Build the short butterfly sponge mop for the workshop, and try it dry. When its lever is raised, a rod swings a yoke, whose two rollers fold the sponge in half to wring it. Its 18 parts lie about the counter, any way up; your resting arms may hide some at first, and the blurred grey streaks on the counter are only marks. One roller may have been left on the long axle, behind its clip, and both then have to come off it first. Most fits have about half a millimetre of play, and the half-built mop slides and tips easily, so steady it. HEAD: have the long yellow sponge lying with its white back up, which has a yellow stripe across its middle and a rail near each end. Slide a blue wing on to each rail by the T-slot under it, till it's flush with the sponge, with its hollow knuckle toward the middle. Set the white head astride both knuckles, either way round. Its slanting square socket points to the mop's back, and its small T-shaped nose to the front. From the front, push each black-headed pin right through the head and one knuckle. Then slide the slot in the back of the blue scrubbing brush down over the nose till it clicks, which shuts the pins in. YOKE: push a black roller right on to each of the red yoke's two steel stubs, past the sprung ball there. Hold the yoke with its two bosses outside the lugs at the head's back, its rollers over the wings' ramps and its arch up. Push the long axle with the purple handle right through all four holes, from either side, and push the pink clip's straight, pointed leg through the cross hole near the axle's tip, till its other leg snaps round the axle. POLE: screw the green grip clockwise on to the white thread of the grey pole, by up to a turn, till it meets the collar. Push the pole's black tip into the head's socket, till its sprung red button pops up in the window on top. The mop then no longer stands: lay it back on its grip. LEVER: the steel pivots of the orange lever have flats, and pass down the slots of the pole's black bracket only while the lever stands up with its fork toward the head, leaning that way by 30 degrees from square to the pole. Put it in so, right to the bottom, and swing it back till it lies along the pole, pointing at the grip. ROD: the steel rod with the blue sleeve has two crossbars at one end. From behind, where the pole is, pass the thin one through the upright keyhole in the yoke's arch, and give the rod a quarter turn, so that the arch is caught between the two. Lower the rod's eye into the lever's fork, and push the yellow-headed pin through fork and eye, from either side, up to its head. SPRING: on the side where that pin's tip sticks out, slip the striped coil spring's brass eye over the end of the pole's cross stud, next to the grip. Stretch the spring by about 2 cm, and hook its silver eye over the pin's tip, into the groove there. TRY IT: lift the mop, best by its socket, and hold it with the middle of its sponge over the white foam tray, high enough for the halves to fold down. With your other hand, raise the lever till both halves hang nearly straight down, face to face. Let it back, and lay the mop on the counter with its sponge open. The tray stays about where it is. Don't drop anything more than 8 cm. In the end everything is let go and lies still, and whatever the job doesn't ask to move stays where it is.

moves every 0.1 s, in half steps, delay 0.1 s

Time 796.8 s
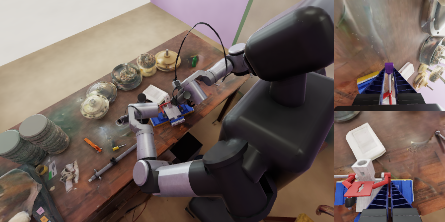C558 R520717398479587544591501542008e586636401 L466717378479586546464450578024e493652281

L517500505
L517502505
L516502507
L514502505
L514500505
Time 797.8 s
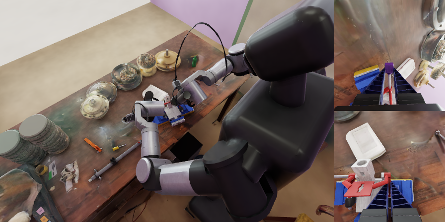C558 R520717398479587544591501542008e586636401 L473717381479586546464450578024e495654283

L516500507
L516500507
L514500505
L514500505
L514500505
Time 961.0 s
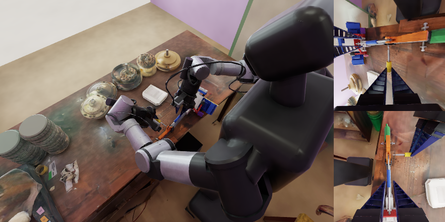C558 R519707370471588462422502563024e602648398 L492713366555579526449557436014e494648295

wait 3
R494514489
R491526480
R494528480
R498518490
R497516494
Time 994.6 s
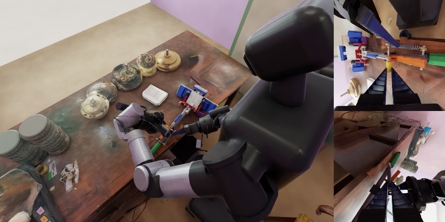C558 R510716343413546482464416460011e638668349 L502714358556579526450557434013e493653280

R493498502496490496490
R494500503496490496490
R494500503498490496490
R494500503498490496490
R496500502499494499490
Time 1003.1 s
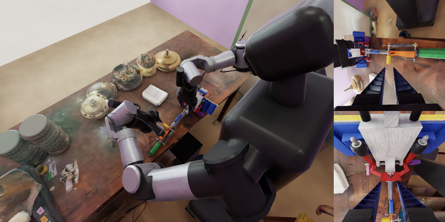C558 R532718386505600501578497438046e592634405 L497706355556579525451556434024e486646277

R504516496
R501516496
R503518497
R500516497
R501516496
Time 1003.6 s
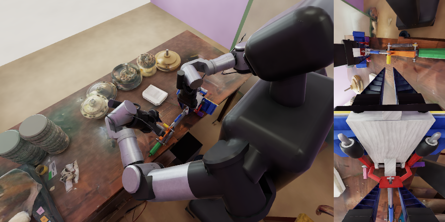C558 R533722386505600502579497439046e593636404 L497706355556579525451556434024e486646277

R503514497
R503514497
R501510499500500500460
R501504496500498500460
R500502497499500501470
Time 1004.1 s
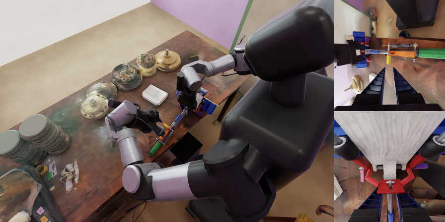C558 R533725386505600502579497439030e593637404 L497706355556579525451556434024e486646277

R500502497499500501474
R500502497499500499473
R500502497499500499473
hold
hold
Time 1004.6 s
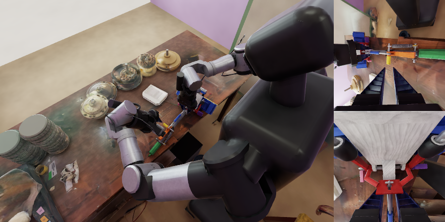C558 R533725386505600502579497439028e592637404 L497706355556579525451556434024e486645276

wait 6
L486474509509498505500
L474448516517496511500
L467436518520496513500
L482462510512498508500
L481462512511498505500
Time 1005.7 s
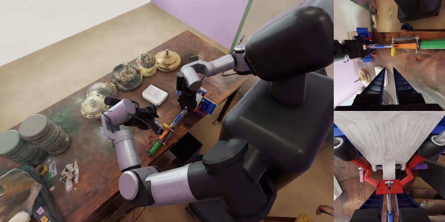C558 R533725386505600502579497439028e592637404 L492696358550580534448559439024e484644272

L469450515516496509500
L460438520519494512500
L479464511510496507500
R497478497 L467452515516496509500
R496456499497502503490 L447426524525494515500
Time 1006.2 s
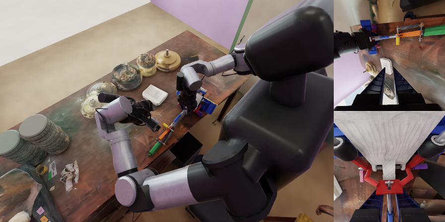C558 R533724386505600502579497439028e593636404 L485685362543578545445562445024e482641269

R466436512493510513490 L432412532529492519500
R441430525489520523490 L436416533529494519500e494492500
R420428532485524527490 L432418535529494519500e497494506
R416432534485524527490 L430418536530494517500
R420446535489522523490 L437432532525494515500
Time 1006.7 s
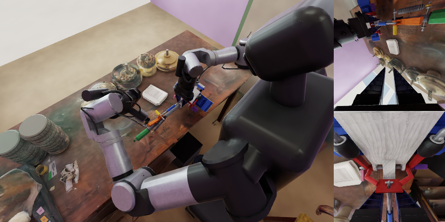C558 R522709390490599493570502429028e595632407 L469664371528569566437565458024e480638268

R433456530491518519490 L447444527519494512500
R439462525491514516490 L450450524519494512500
R459474514493508510490e490506493 L468470514512496508500
R458474516495510511490e488508492 L469472515512496508500
R444472519491514516490 L458458527517496511500
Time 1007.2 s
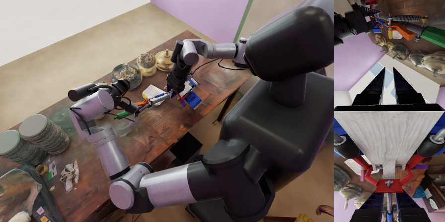C558 R507700397476596488559505420028e592630407 L457652377518560578432564466024e479636270

R434464526489516517490 L450450530520494511500
R458474516493510510490 L468472517513496507500
R457476517495510511490 L469474518513496507500
R443472520491512516490 L458462527517496511500
R432462526491514519490 L451454531520494513500
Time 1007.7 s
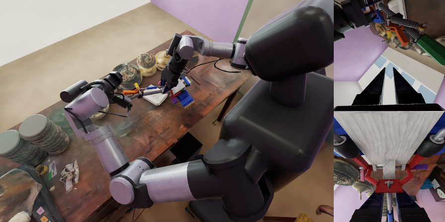C558 R495695402464592485550505413028e588630405 L448642384510549586427563473024e479635273

R457474517495510511490 L469472518513496507500
R458476516493510513490 L474476519511498505500
R443472520491514516490 L463466531517496511500
R432464526489518517490 L456460535522494512500e508502538
R432464526488518519490 L457462537522494512500e510504542
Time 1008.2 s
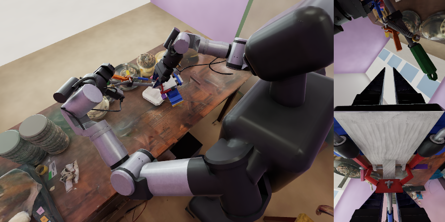C558 R482689408452586484539504408028e583629403 L438633391503536593421558480024e479634279

R439466525489516520490 L463464537520494511500
R450470521492514517490 L468470531517494511500
R464478515495510511490 L478482521513496507500
R469480509493508510490 L490492507
R471478508493508510490 L496498502
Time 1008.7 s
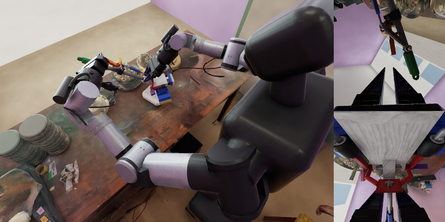C558 R470684414440578484527502404028e576627400 L431626399496522597417553485024e481634287

R473478508495508511490
R478482506496506510490
R482486505496506507490
R483486503496506504490
R480482503497504506490
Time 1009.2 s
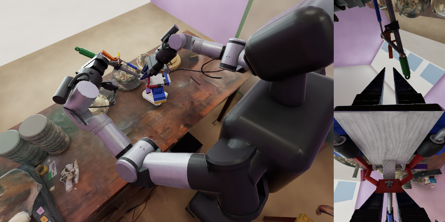C558 R466682416434574485521500402028e574627398 L431626399496522598417554485024e481634287

R480484503496504507490
R483484503496504507490
R487486502497502506490
R492488500
R493490499
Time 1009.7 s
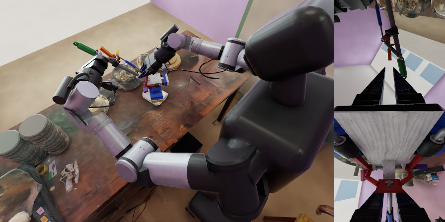C558 R463681417432572485519498402028e573626397 L431626399496522598417554485024e481634287

R493490499
R493490499
R493488499
R493488499
R493488499
R493488499
R493490499
R493490499
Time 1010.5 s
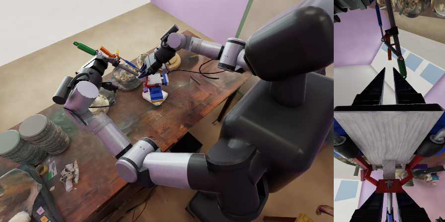C558 R463681417432572485519498402028e572626397 L431626399496522598417554485024e481634287

R496492499
R497494497
R497494497
hold
R499498504
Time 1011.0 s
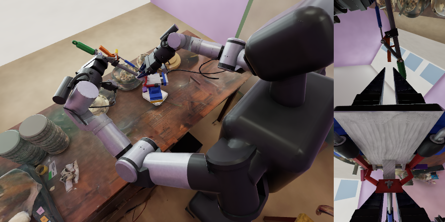C558 R463680416431571485519498402028e572626397 L431626399496522598417554485024e481634287

hold
R497496500
R496494499
R496494499
R496494499 L501506525496500499500
R497494497 L500510547494500497500
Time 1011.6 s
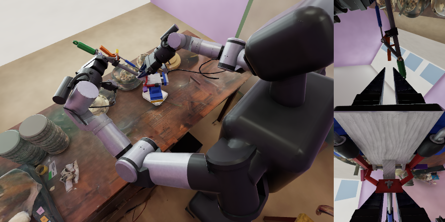C558 R463680417431571485519498402028e572626397 L430626400496522597417554484024e481634288

R497494497 L503510549494502497500
L500512538
L498510531
L501512525
L501508520497500500500
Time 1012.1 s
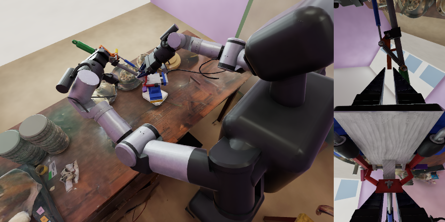C558 R462679416431571485519498402028e572626397 L430628410497525597418555483024e482627297

L501506517
L500504511
L500506511
L500506514
L502506516
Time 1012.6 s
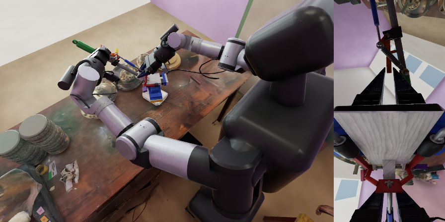C558 R462679416431571485519498402028e573626397 L430629414497525597418554483024e482624301

L502506510
L499504504499500499475
L499504501499500499475
L500502500500500500487
L501502499500500500487
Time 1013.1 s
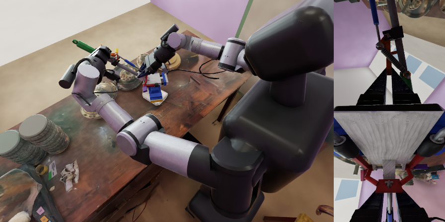C558 R463679416431571485519498402028e573626397 L430629415497526597418555483013e483622303

L501502499500500500487
hold
hold
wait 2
L511494502496500516490
L523488505494502530490
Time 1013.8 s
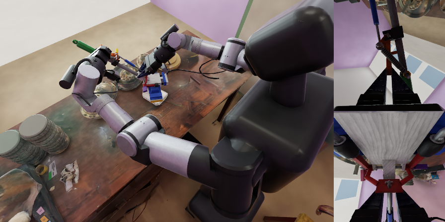C558 R463679416431571485519498402028e573626397 L431629415496526596417553482013e483623302

L527486506493504537490
L526490505493502537490
L528492505493502537490
L528492505493502537490
L528496505493504537490
